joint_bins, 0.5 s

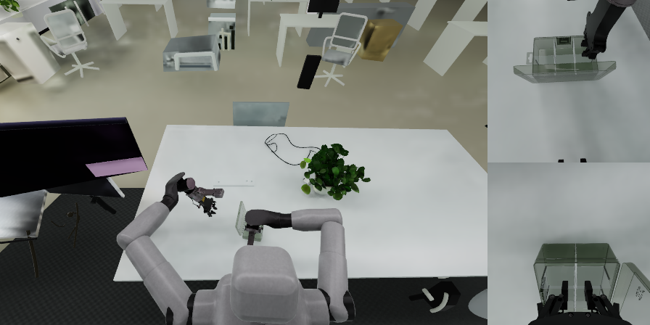R joints 83 19 -106 -99 -19 7 74, 378 -25 77, 19 -5 -98, 21 98 0, 21. L joints -94 45 112 -69 -41 1 -70, 474 189 154, -10 -47 -87, -98 21 0, 21. Camera -60 59 1201, 64 -4 -77, -3 -100 2

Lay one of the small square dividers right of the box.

126 122 114 136 129 131 113 72 128 128 128 128 128 128 128 74
